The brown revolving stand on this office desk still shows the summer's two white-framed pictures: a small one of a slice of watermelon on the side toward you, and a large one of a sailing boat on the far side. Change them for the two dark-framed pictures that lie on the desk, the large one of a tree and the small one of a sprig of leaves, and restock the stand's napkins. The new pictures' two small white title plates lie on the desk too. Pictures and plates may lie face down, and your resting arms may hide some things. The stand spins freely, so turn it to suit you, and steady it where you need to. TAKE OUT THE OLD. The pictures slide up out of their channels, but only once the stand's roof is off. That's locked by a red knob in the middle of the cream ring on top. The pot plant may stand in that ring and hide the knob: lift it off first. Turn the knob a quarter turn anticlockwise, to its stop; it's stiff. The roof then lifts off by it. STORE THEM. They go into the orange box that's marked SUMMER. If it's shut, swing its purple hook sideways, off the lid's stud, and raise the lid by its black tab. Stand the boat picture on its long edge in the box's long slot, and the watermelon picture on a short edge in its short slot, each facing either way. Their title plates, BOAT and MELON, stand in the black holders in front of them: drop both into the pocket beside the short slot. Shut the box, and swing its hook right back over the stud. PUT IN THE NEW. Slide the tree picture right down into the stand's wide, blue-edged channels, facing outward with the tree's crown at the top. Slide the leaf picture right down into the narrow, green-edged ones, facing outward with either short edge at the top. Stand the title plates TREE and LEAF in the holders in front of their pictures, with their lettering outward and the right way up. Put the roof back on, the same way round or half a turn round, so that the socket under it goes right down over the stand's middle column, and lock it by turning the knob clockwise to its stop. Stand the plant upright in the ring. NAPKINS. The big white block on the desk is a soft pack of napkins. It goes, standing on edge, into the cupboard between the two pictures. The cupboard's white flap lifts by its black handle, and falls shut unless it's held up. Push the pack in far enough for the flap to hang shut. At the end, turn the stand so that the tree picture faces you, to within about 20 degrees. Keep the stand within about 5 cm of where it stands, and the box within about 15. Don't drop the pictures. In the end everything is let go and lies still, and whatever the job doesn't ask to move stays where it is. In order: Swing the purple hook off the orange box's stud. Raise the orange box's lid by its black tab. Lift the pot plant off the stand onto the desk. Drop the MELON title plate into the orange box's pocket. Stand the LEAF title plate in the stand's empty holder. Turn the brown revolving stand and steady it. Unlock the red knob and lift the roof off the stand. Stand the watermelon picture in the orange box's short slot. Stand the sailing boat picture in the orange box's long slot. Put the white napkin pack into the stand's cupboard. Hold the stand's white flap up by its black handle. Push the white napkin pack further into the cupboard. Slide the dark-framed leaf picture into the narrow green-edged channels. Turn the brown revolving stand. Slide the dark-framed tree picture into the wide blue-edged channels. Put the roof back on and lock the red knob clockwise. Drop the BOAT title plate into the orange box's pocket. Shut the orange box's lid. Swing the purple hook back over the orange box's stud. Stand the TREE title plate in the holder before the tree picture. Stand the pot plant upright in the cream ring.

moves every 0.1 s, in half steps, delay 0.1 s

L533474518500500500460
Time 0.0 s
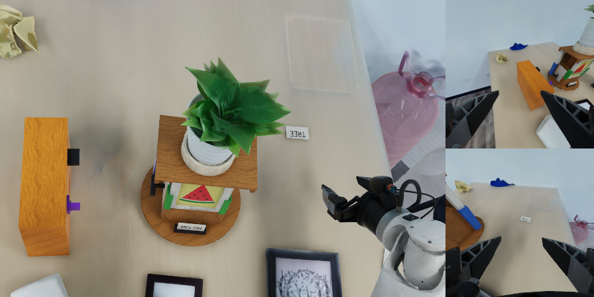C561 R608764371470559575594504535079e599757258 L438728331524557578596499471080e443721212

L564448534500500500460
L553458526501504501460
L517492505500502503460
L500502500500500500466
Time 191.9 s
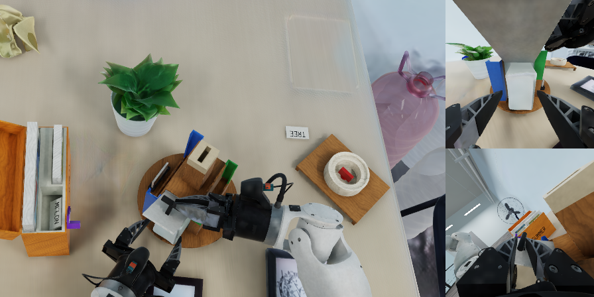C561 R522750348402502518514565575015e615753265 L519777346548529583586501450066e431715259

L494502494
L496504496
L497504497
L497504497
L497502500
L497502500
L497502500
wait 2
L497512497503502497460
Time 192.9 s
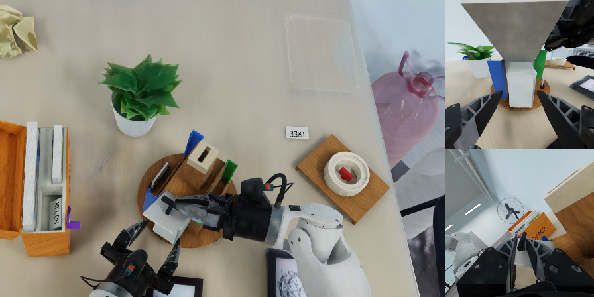C561 R522750348402502518514565575015e615753265 L518777345548529583587501450066e431715258

L496522496507502496460
L497530494508502494460
L500528494508502494467
L506518506504502496480
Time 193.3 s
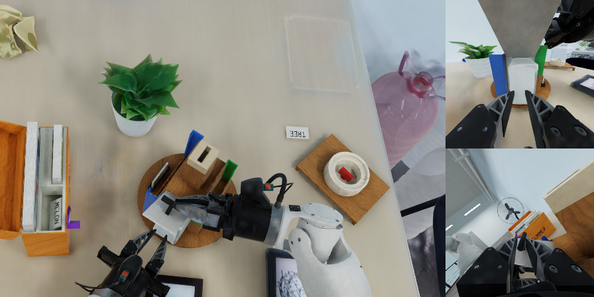C561 R522750348402502518514565575015e615753265 L517780344550523584586500449013e432717258

L513508518
L513498518
L512496520
L513498521
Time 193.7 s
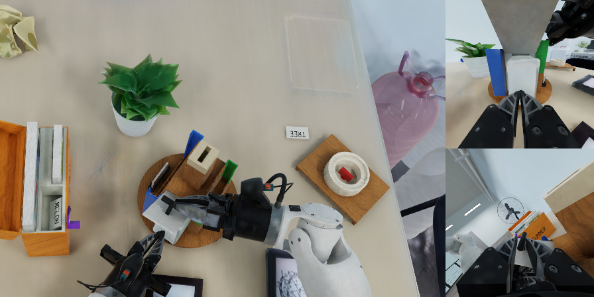C561 R522750348402502518514565575015e615753265 L519782347550521584586500448000e434719260

L516496524
L515498522
L512498520
L512498517
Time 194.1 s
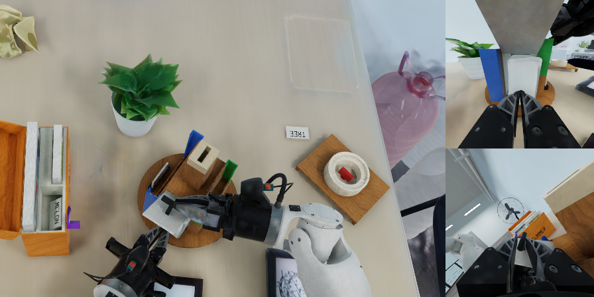C561 R522750348402502518514565575015e615753265 L521783351550521584586500448000e435721262

L510496515
L509496514
L509496514
L510498513
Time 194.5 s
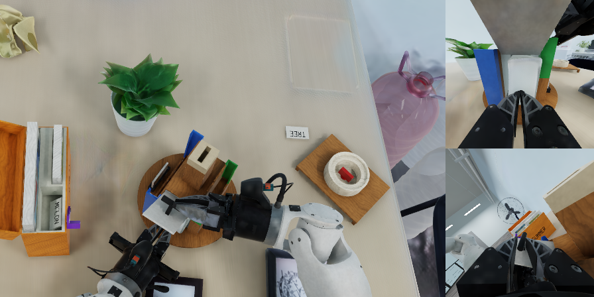C561 R522750348402502518514565575015e615753265 L522783353550521584586500448000e437722264

L509498511
L507498510
L507496510
L509496511
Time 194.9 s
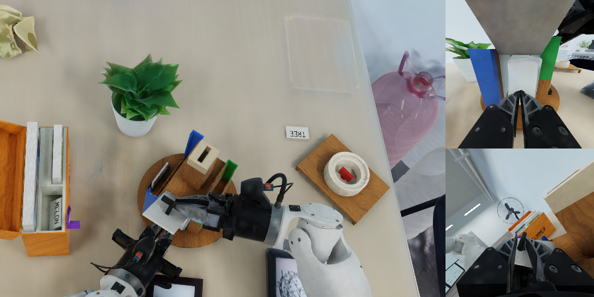C561 R522750348402502518514565575015e615753265 L524783355550521584586500448000e438723265

L509496511
L507498510
L507498510
L507496510
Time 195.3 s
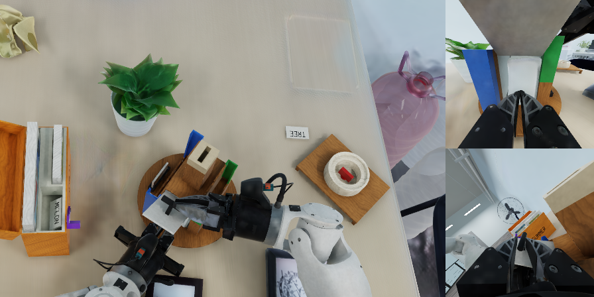C561 R522750348402502518514565575015e615753265 L525783356550521584586500448000e438724266

L507496510
L507498510
L509498511
L506496508
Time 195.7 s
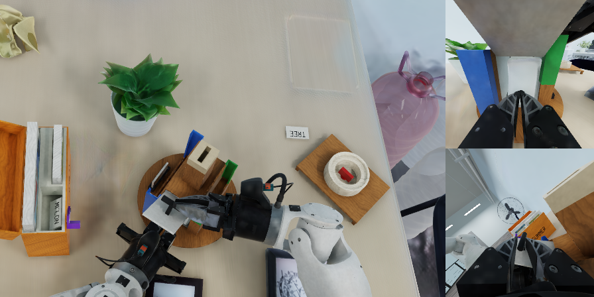C561 R522750348402502518514565575015e615753265 L525783358550521584586500448000e439724267

L504496504
L503498503
hold
L501498501
L503496500
L501498501
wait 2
L490502485e493496490
L464506448501498501500e475482465
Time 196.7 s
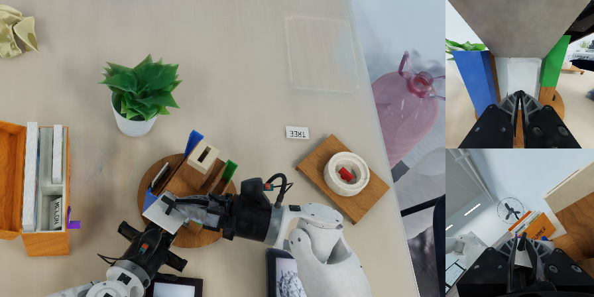C561 R522750348402502518514565575015e615753265 L526782358551521584586500448000e439724266

L436510402e458462440
L427510377e451446427
L436504382e458444434
L458500417e474458455
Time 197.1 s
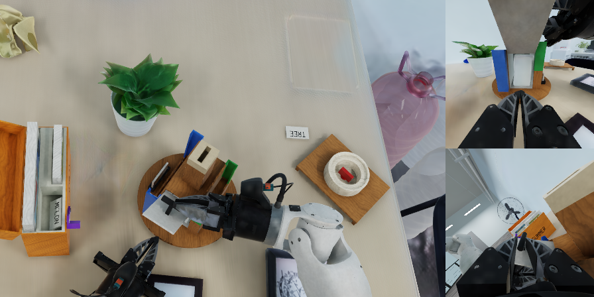C561 R522750348402502518514565575015e615753265 L516782343550520584586501449000e432718258

L482502461e488480480
L497500489
hold
hold
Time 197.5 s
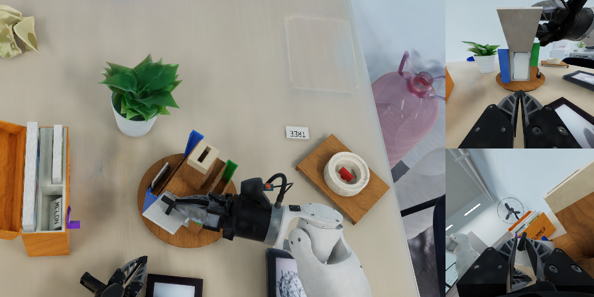C561 R522750348402502518514565575015e615753264 L511782333550521584586500449000e429713252

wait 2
R496506493513500493490
R491512486527500484490
R493514485531500480490
R493516485532500478490
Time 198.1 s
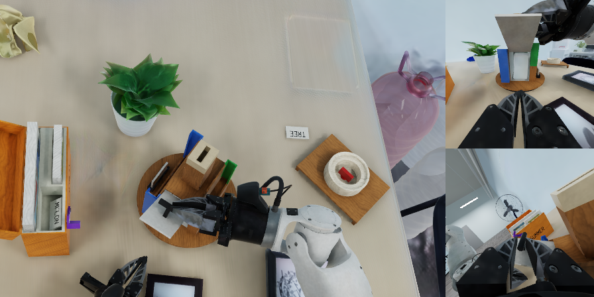C561 R520751346402506518519554582015e617753264 L511782333550521584586500449000e429713252

R494518486532500478490
R494518486531500480490
R496520487531500480490
R497520489532500478490
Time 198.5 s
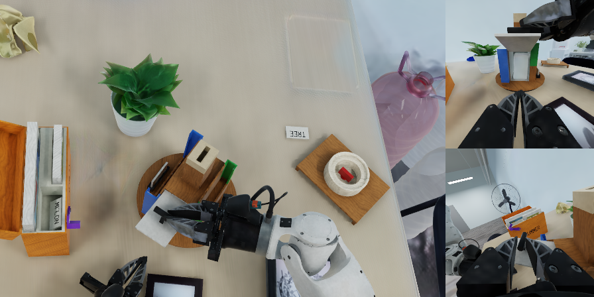C561 R519755344404517521525531592015e621751263 L511782333550521584586500449000e429713252

R497522489532500478490
R498522490531500480490
R498524493531500480490
R498524493531500480490
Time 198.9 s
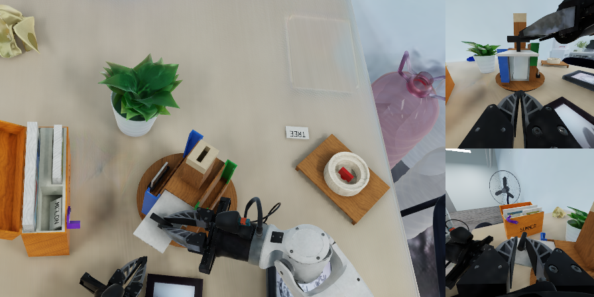C561 R518759342407525526528504596015e625750263 L511782333550521584586500449000e429713252

R500524494532500478490
R501526496532500478490e524486504
R503526497531500480490
R504526499532500478490
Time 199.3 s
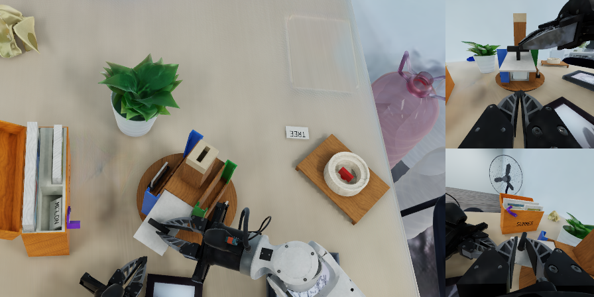C561 R517763341411531532528481594015e628748263 L511782333550521584586500449000e429713252

R504526501532500478490
R506526503531500480490
R506526506531500480490
R507526507532500478490
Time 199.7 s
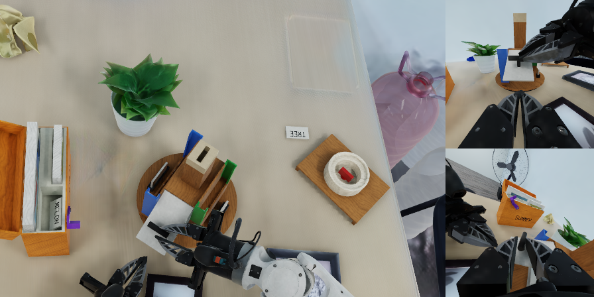C561 R517768341416536541522454586015e631747263 L511782333550521584586500449000e429713252

R509524508532500478490
R510524510531500480490
R510524513531500480490
R510522513532500478490
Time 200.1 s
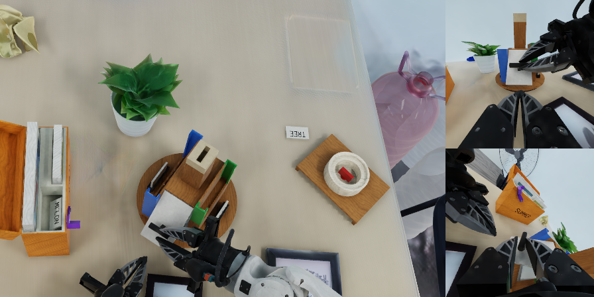C561 R518772342422538549514433573015e632746264 L511782333550521584586500449000e429713252

R512522514532502478490
R513520515532502478490
R513520518532500478490
R514520520532500478490
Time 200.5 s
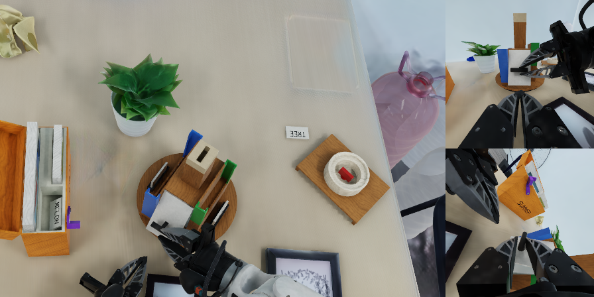C561 R519776344427536558502417555015e632745265 L511782333550521584586500449000e429713252

R512512514518500487490
R510508513517502488490
R513510515521502487490
R513510515521502487490
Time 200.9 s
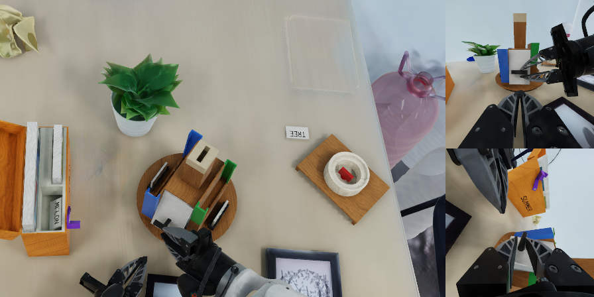C561 R521778346431534564493409542015e632745266 L511782333550521584586500449000e429713252

R510506513511500491490
R510506513510500493490
R512506514515502490490
R512506517517502488490
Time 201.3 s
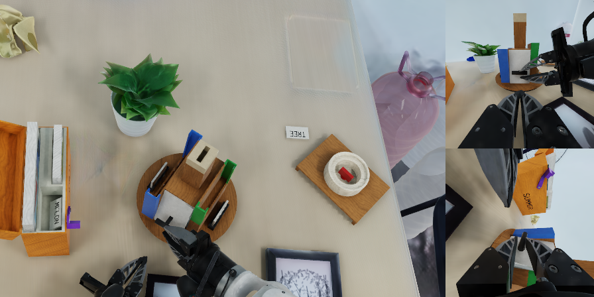C561 R522780348433532567488406533015e632745267 L511782333550521584586500449000e429713252

R512506517517502488490
R510504513513502493490
R507502510506502497490
R506502508
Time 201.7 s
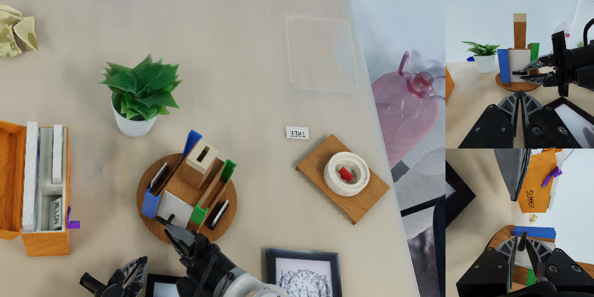C561 R522780349434530569483405525015e632745268 L511782333550521584586500449000e429713252

R506500508
R507500507
R507500507
R507500507
R506500506
R506500506
R506500506
R504500504501500499514
R504500504500500500508
R503500503500500500505
R497502494
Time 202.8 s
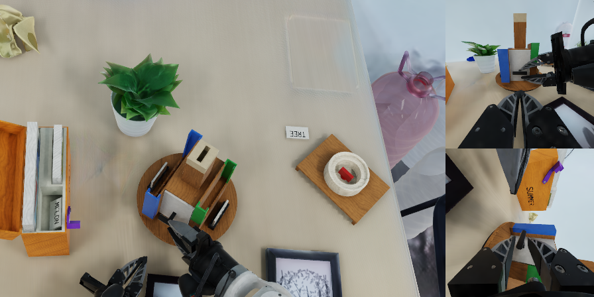C561 R524780351436530570482405524023e632745268 L511782333550521584586500449000e429713252

R496502493
R496500496
hold
hold
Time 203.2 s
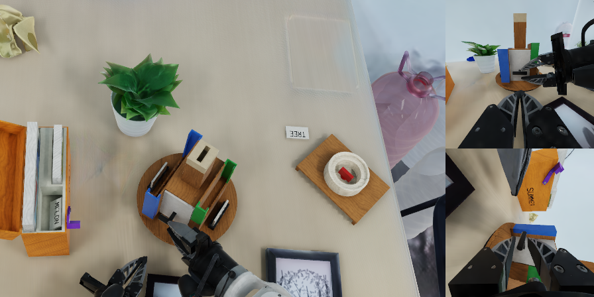C561 R523781350435530570482405524023e632745268 L511782333550521584586500449000e429711251

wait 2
L479466499494508503500
L457434495489516509500
L442412502490516513500
L448408502490516510500
L448408502490518510500
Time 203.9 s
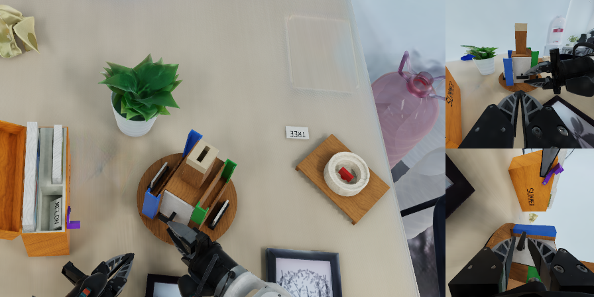C561 R523781350435530570482405524023e632745268 L504773331556530577581500441000e424697245

L446408501492518511500
L445408502492516511500
L446408504490516513500
L446410504490516513500
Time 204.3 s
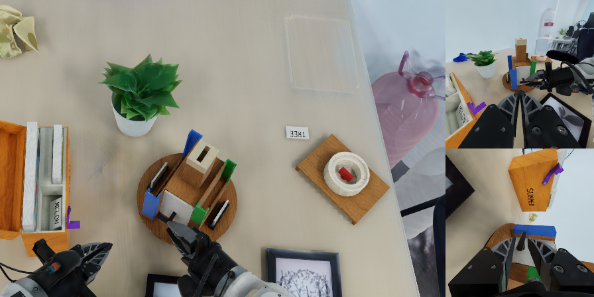C561 R523781350435530570482405524023e632745268 L492754329564543564571499430000e425678231

L445408502492516511500
L463444506497508509500
L485478510
hold
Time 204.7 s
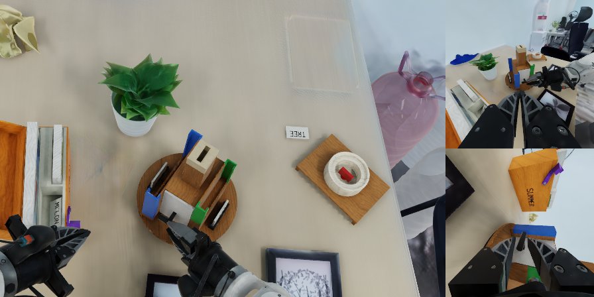C561 R523781350435530570482405524023e632745268 L484740329566550556565500424000e428671224

hold
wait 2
R519494477497498497512
R537486456497496494512
R542492460498498493507
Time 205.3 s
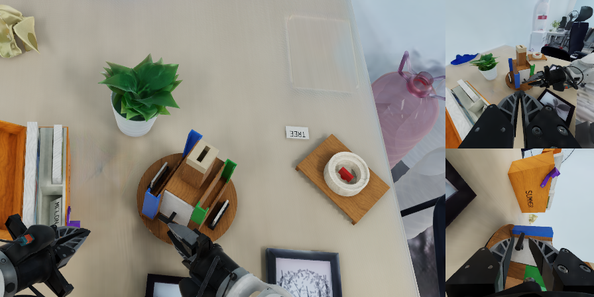C561 R523779348434530569482405525027e633744267 L484740329566550556565500424000e428671224

R529506464491492483500
R519510463485484475500
R515504467487480473500
R514502471488480472500
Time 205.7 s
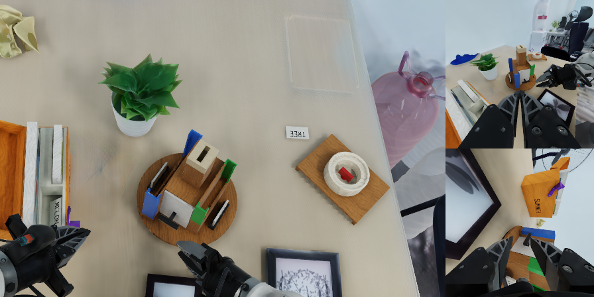C561 R529780338434545560467411531033e641738267 L484740330566550556565500424000e428671224

R512502473487482473500
R511500474487482473500
R509502473487482473500
R509498473488480475500
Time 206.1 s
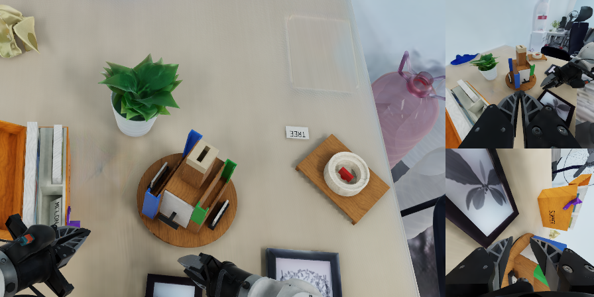C561 R531782330437564544446423535033e644734272 L484740330566550556565500424000e428671224

R509500473488480475500
R509500476488482475500
R505500474487482473500
R502498474488480475500
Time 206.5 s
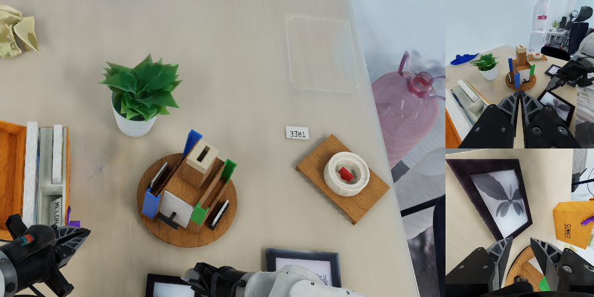C561 R534784323447580527427440533033e642733279 L484740330566550556565500424000e428671224

R498496476487480476500
R502500474487482476500
R500498475487482476500
R501500473485480475500
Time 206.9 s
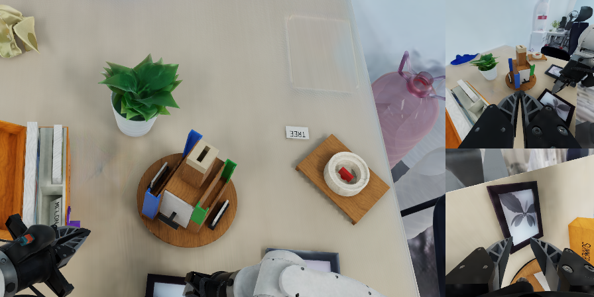C561 R535785315461592510413460528033e636734287 L484740330566550556565500424000e428671224

R500500475487480476500
R500500475487480476500e457478564
R500500475488482478500e462470566
R503496494494486480500
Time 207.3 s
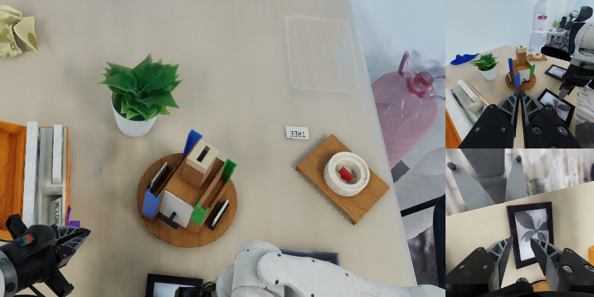C561 R537787307478597494404480518033e628733296 L484740330566550556565500424000e428671224

R498496493495490485500
R497498494497494492500e484464543
R500496503498494493500e486464537
R503498506498494490500
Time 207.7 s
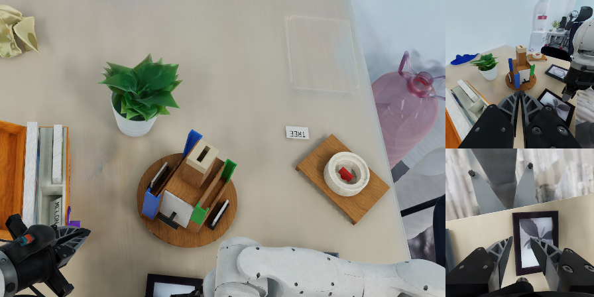C561 R537787304488599488401489512033e623728304 L484740330566550556565500424000e428671224

R501500499497494492500
R498500493496494493500e484472529
R501500493497494492500e484466531
R501498504500494492500
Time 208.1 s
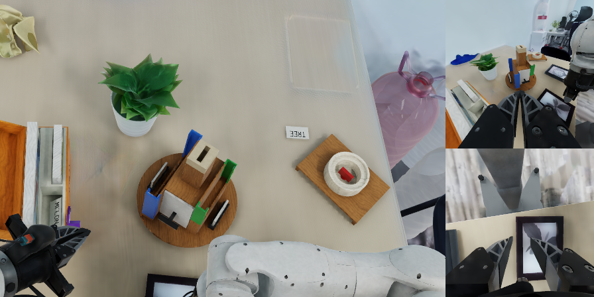C561 R538788302496598483400497507033e619724309 L484740330566550556565500424000e428671224

R499498504
Re495478514
Re499480513
R502496510
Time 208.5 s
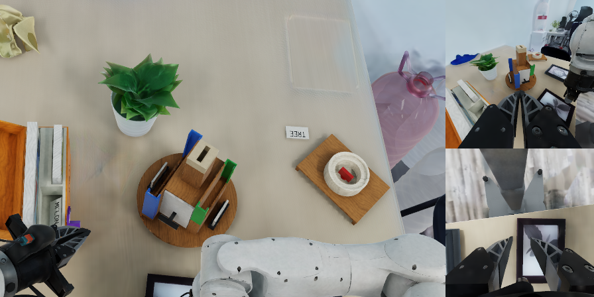C561 R538788301499598482400500505033e617720312 L484740330566550556565500424000e428671224

R500498506
hold
hold
hold
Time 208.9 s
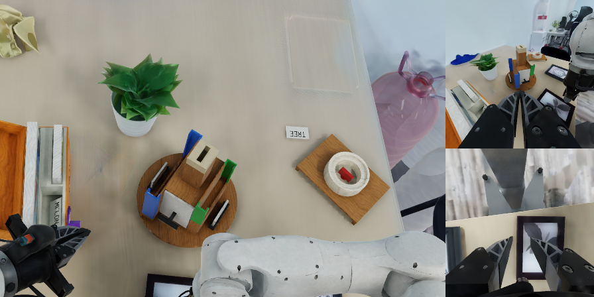C561 R538787302499599483400500505033e617719313 L484740330566550556565500424000e428671224

R500506500
R500510500
R501512499e497476514
R501512499e495466520
R502506510
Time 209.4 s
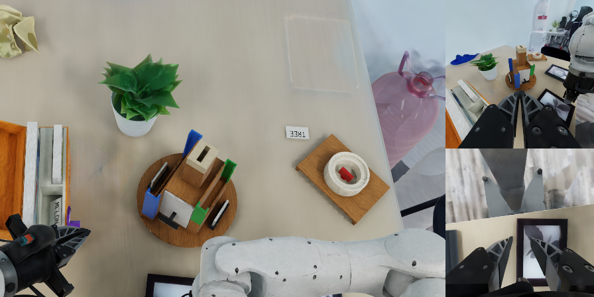C561 R538790301499598482400500505033e617718314 L484740330566550556565500424000e428671224

R499506507
R499510501
R499510499e489468517
R499512496e488462521
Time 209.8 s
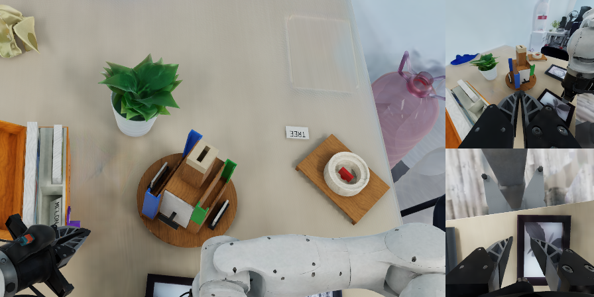C561 R538791302499599483400500505033e617716315 L484740330566550556565500424000e428671224

R500506511
R499504507
R499504501
R497504500e489478512
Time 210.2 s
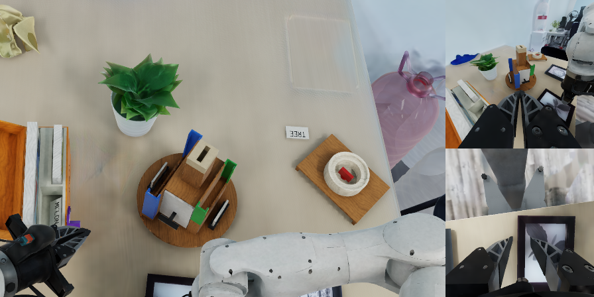C561 R538793302499599483400500505033e615711318 L484740330566550556565500424000e428671224

R499504499e489472514
R499500507
R499500504
R499502501
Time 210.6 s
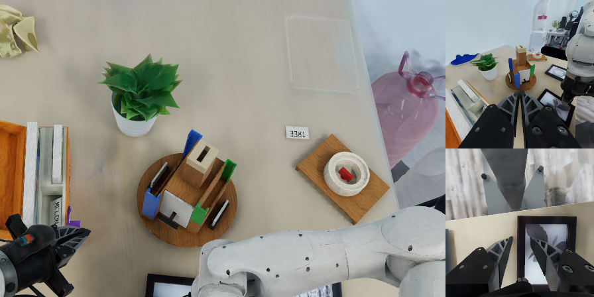C561 R538794301499599483400500505033e614708319 L484740330566550556565500424000e428671224

hold
Re494488506
R500500500
R500500500
hold
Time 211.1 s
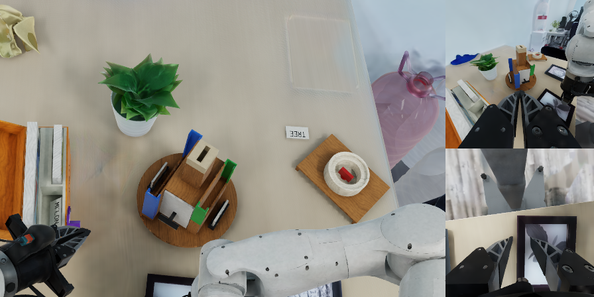C561 R538794302499599483400500505033e614706320 L484740330566550556565500424000e428671224

hold
hold
R500500497499500501466
R500500497499500501466
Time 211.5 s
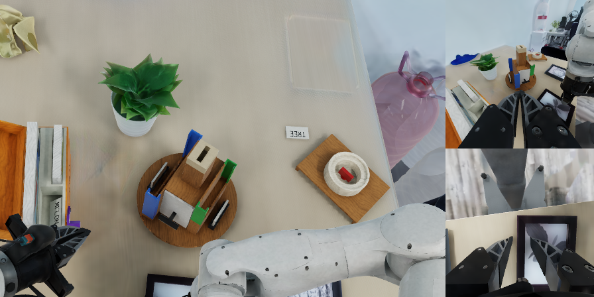C561 R538794302499599483400500505033e613706320 L484740330566550556565500424000e428671224

R503500500499500499480
R501500501500500500486
R501500501500500500486
R501500501500500500486
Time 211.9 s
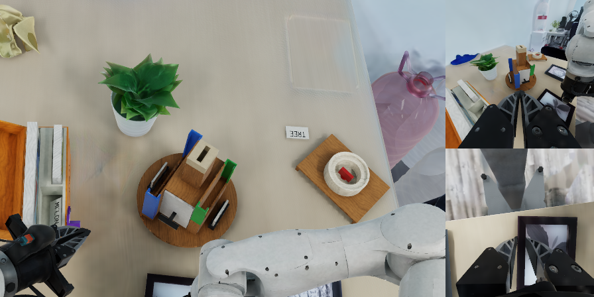C561 R538794301499598482400499505015e614706320 L484740330566550556565500424000e428671224

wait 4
R500472500
R499444501
R486420512499508510490
R481416520496514516490
R479424527492520523490e546466489
